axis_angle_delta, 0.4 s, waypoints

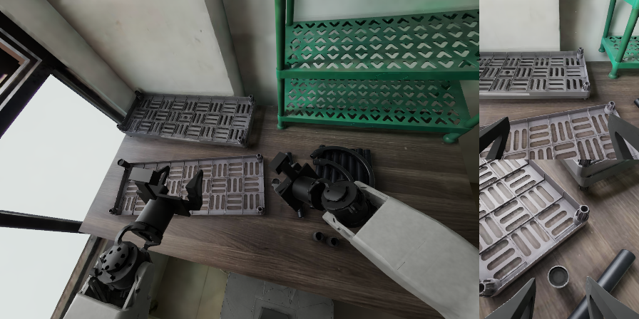R 503 26 94, 36 62 -70, 87 -50 2, 45. L 446 247 226, 93 1 -36, 0 -100 -1, 89. Camera 333 -2 623, 37 27 -89, 21 -96 -20

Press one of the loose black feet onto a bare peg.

right position: 0.4 0.5 -2.1; rotation: 0.20 0.97 0.14 1.0; gripper: 4.6
